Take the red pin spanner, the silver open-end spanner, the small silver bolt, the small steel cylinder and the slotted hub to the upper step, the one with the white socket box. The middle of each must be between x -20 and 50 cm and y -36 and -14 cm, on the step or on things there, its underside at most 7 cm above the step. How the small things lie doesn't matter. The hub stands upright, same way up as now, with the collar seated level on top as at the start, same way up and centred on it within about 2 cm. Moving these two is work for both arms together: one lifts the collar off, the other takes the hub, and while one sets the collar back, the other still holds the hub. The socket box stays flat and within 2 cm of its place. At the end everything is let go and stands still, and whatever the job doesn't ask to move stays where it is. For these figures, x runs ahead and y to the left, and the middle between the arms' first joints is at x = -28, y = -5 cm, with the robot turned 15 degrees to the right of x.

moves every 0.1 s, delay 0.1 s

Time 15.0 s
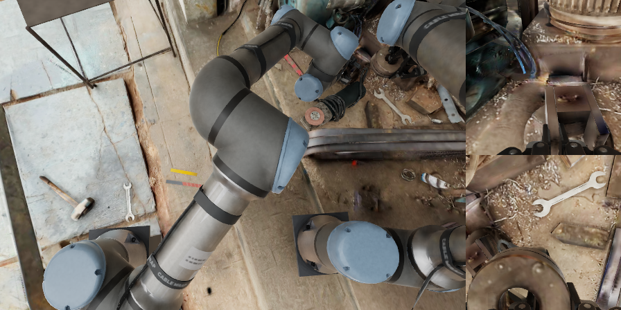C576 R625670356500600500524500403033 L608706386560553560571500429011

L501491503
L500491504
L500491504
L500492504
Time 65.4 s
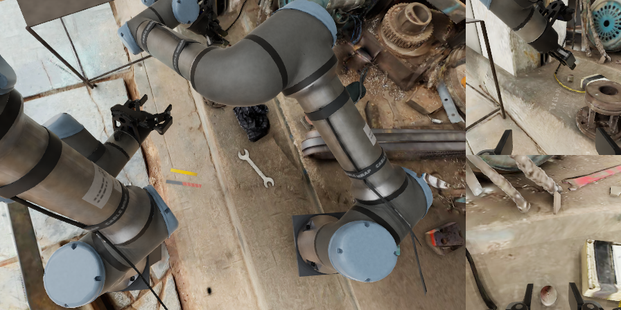C576 R506711414568573509512501401038 L453691342536537585592500461081

R552478476514530533500
R561482471517536538506
R566483469519539542506
R569483467520541544509
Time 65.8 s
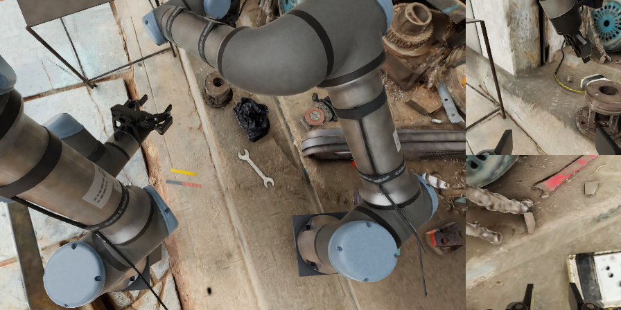C576 R517706409549587504487512402038 L453691342536537585592500461081

R571483466520542545509
R571482466520542545508
R571482467520541545505
R569484470519539542505
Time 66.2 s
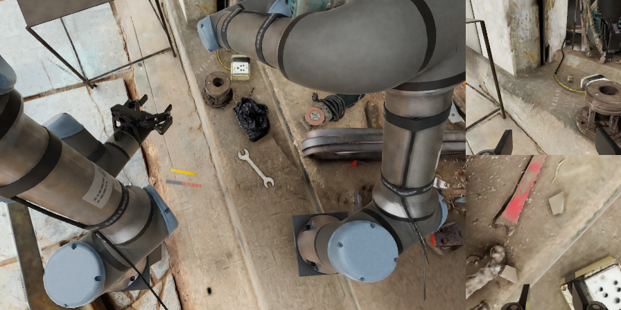C576 R533702402516598508449516416046 L453691342536537585592500461081

R567487473517536539500
R565498482514529531500
R563509490511522524500
R555517498507514516500
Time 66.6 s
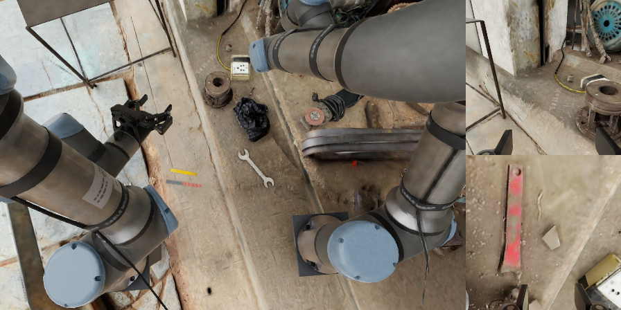C576 R550700396489597522422505437049 L453691342536537585592500461081

R548523503504508509500
R537522504502504505500
R528519504501502502500
R518513503
